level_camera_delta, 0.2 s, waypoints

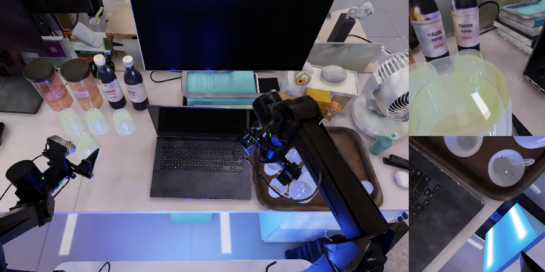R 173 654 298, 1 100 3, 64 1 -77, 87. L -334 722 384, 44 22 87, 89 3 -45, 67. Camera 847, 2 86 51, 100 -2 0

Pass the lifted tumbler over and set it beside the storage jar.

R548507501502498501501 L443503527499501500458
